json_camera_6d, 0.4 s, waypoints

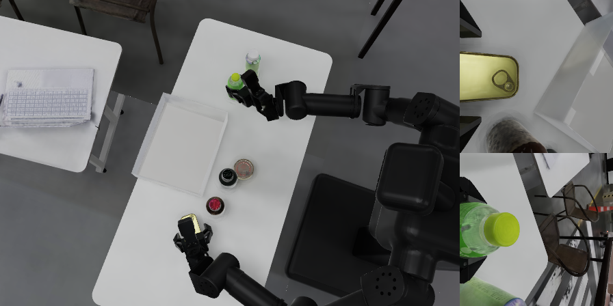R 19 -261 1552, -57 -50 66, 75 -64 16, 57. L -135 276 1472, -18 -33 93, 94 -32 7, 93. Camera 1540, 0 -24 -97
{"right": {"position": [0.019, -0.261, 1.552], "rotation": [-0.342, -0.584, -0.736, 0.750, -0.641, 0.160], "gripper": 0.057}, "left": {"position": [-0.135, 0.276, 1.472], "rotation": [-0.273, -0.889, -0.368, 0.944, -0.321, 0.073], "gripper": 0.093}}

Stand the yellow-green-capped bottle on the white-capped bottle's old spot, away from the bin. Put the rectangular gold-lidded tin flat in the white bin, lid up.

{"right": {"position": [0.019, -0.261, 1.552], "rotation": [-0.343, -0.585, -0.735, 0.750, -0.642, 0.160], "gripper": 0.016}, "left": {"position": [-0.137, 0.272, 1.484], "rotation": [-0.278, -0.887, -0.369, 0.943, -0.325, 0.073], "gripper": 0.093}}
